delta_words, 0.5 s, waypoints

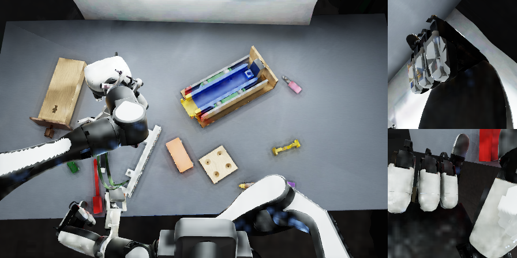R -267 837 59, -8 86 50, 99 0 15, 42, tips 38 105 70, 40 39 78, 25 72 4, 39 72 -9, 55 69 -26. L -177 737 314, 43 86 28, -52 -2 86, 73, tips 24 -120 73, 30 -23 76, 17 -69 6, 32 -69 -7, 46 -70 -20. Camera 867, -2 96 29, 100 2 0

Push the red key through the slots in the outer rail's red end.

R left 1 down 17 tipaway 0 close 4t500500500i500500500 L right 0 open 5t500501500i500500500
